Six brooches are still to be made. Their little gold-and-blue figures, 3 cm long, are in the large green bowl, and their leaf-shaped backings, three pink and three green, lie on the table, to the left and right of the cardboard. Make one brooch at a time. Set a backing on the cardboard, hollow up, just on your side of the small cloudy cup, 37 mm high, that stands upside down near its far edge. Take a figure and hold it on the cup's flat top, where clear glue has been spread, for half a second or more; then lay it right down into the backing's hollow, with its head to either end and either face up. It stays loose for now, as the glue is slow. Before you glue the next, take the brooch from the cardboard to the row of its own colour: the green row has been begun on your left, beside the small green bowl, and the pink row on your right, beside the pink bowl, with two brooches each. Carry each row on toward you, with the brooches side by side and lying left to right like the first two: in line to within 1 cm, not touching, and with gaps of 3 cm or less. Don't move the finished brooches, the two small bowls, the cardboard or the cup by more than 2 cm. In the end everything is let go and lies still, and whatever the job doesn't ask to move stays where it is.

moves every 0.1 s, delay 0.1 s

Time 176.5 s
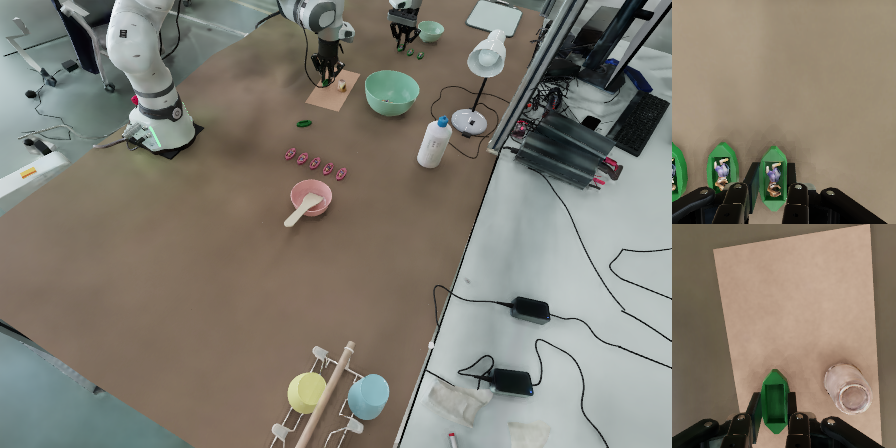C555 R504712574500600499590500456025e434574511 L587715648500600501410499544025e535559700

R504508509 L501502500
R504506506
R503503503
R502500501
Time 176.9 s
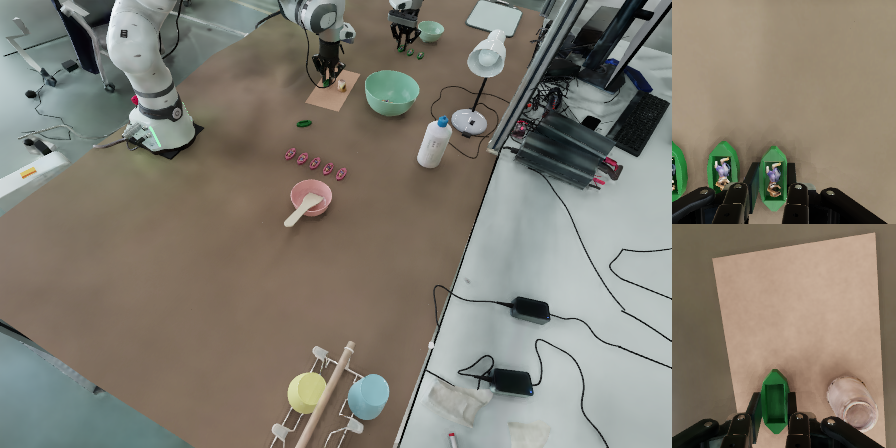C555 R504715576499600499590500456025e436576512 L588716648500600500410500544025e536560700

hold
R499498499
R498498499
R498498499
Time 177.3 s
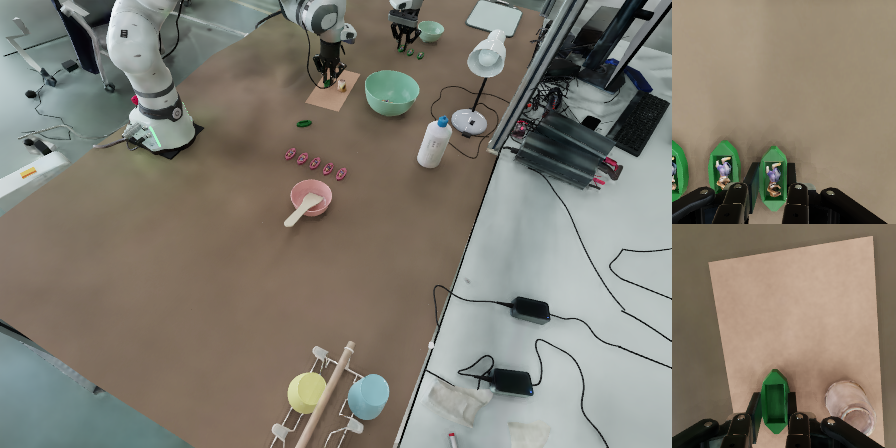C555 R505715576500600500590500456025e436577512 L588715648500600500410500544025e536560700

R498498499
R498498499
R498498499
R498498499
R498498499
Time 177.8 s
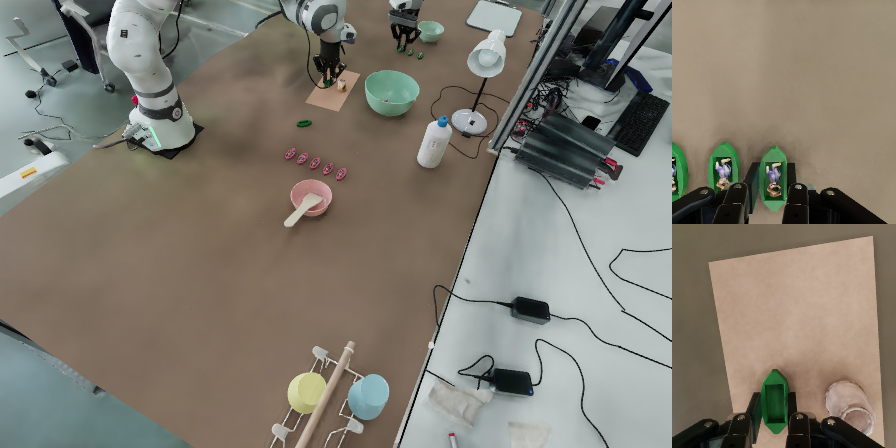C555 R505715576500600500590500456025e436577512 L588715648499600500410500544025e536560700

R498498498
R498498498
R498498498
R498498499
R498498498
R498499499
R498499499
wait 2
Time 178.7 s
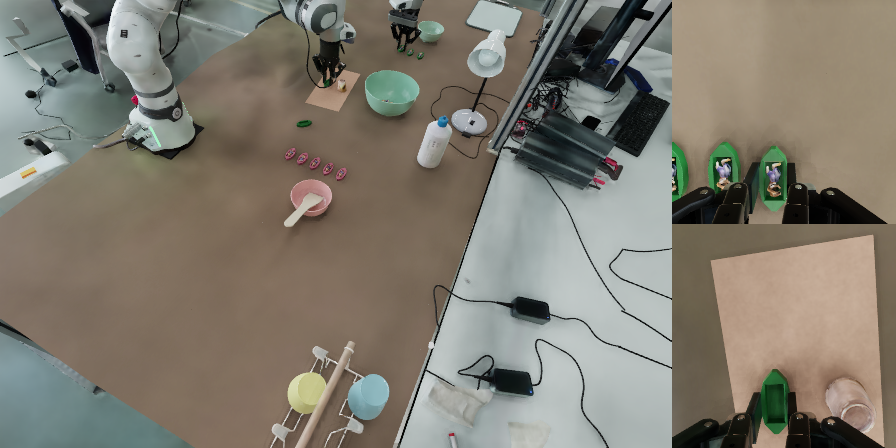C555 R505714576500600499590500456025e436576512 L588715648499600500410500544025e536560700

hold
hold
hold
L499499501501501500514
L499499501501501500511
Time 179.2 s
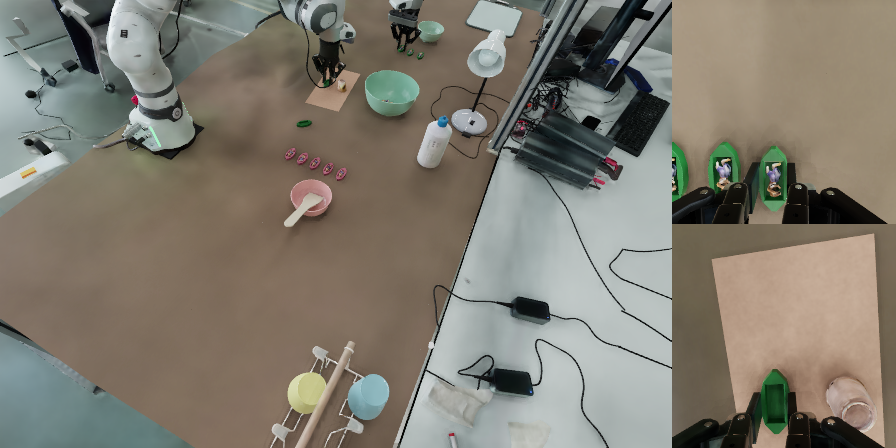C555 R504714576500600499590500457025e435576512 L588715648499600500410500544025e536560700

L499499501501501500511
L499499501501500500506
L499486500
L499474498
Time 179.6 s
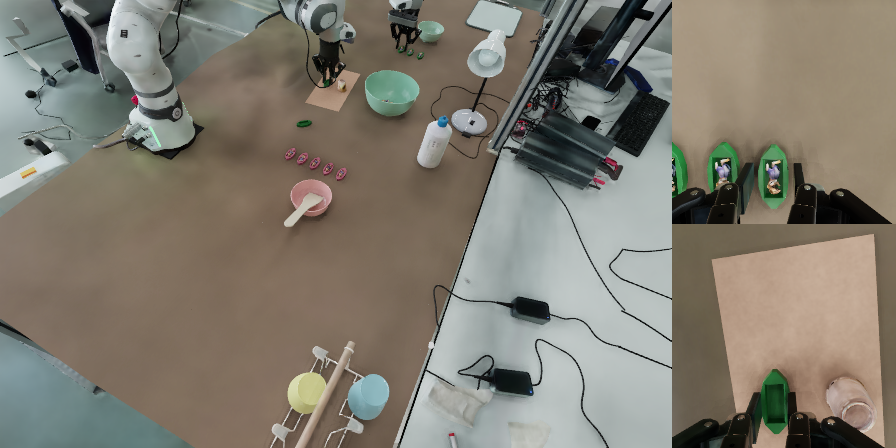C555 R505714576500600499590500457025e435576512 L588715648499600500410499544036e535559700

R501501500500501500514 L497467485500495499495
R501501500500501500512 L495465473500489499495
R500501500500501500512 L494471470500486498495
L491477463501483499500
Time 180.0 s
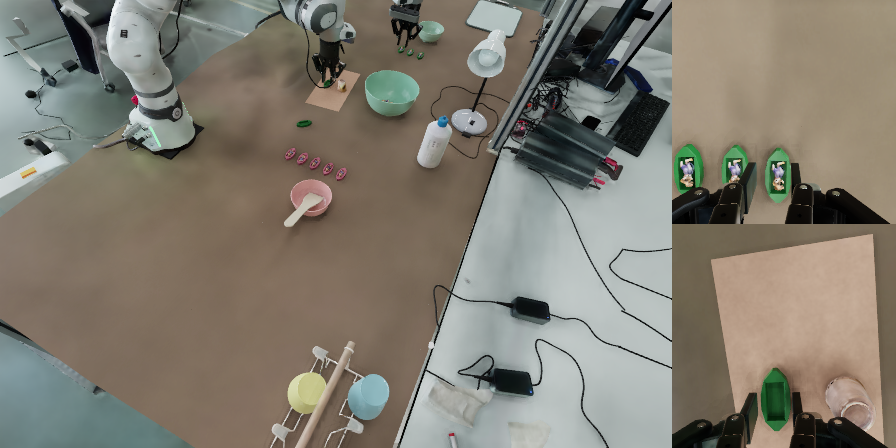C555 R505714576500600499590500456035e435576512 L587708644500600500408499540031e532557701

L490483458501481499500
L490486459500481499500
R499491499 L491487457500480499500
R499481498 L492488456500479499500
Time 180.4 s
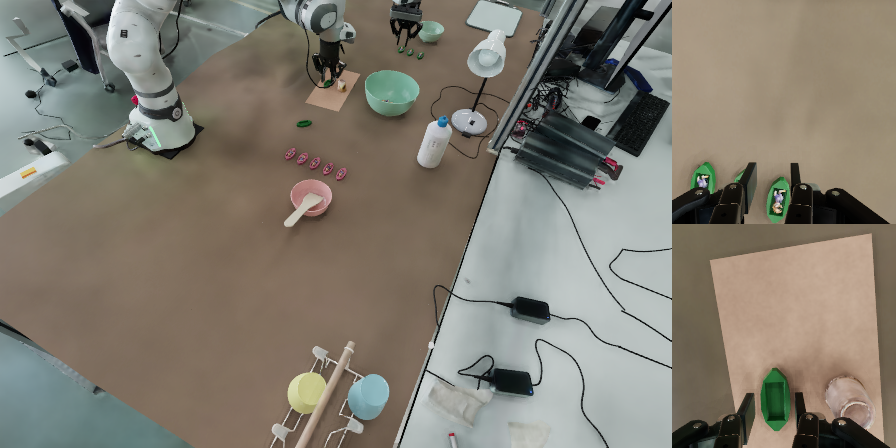C555 R505714576500600500590500456037e435576512 L584702633501600500403501525031e528556699

R498475497 L494490458501480499500
R491476483 L494492458501480499500
R482481468 L495494457501480500500
R475486456 L496496457501480500500
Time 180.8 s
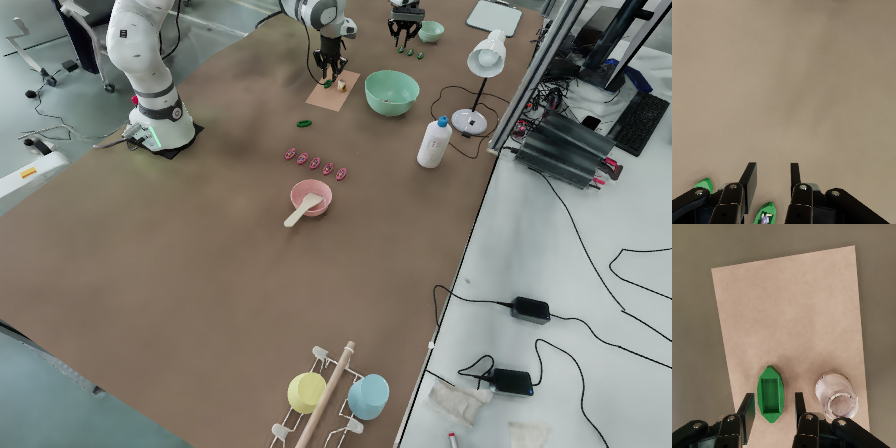C555 R506710575502600500589498455037e433573510 L580697621502600501400502507031e526556696

R478490465 L500500468501485500500
R478491465 L500500467501485499500
R478493465502498502500 L500500466501484499500
R476494461502497502500 L499498461501482499500
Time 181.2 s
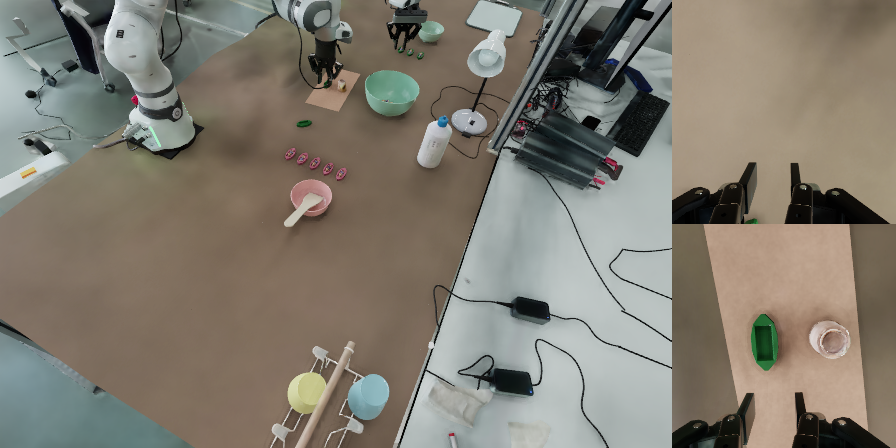C555 R501708563501600498589498454037e429567505 L577694612502600501400502493031e526558692

R480494468502497501500 L500499467501485499500
R481493466 L499498465501485499500
R481493464 L499498464501484499500
R481492459 L499497460501482499500
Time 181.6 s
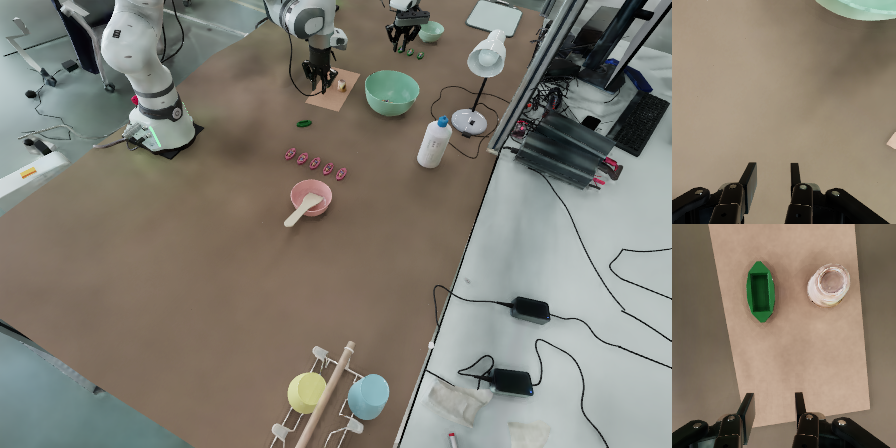C555 R496708552500600499589499454037e425563501 L575692603502600502402502479031e526560689

R484492467 L500499466501485499500
R486492472500504500500 L499500462501484499500
R488491477500509499500 L499500458501481498500
R489491481499511499500 L499500457501481498500
